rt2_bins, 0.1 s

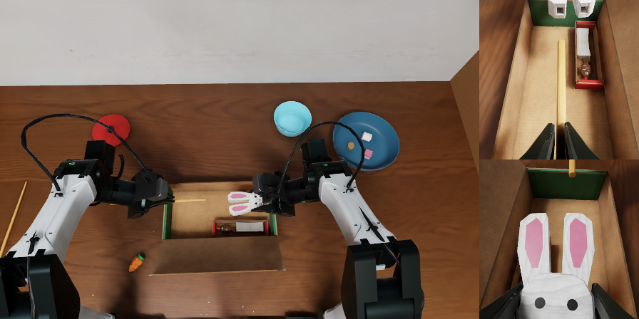R 305 -85 130, -3 83 -56, 100 4 1, 43. L 307 130 145, 2 -79 -61, -100 -3 1, 7. Camera 78 -32 896, 41 -2 -91, -2 -100 1

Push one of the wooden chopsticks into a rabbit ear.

0 128 128 128 127 127 128 255 128 123 127 128 127 129 255
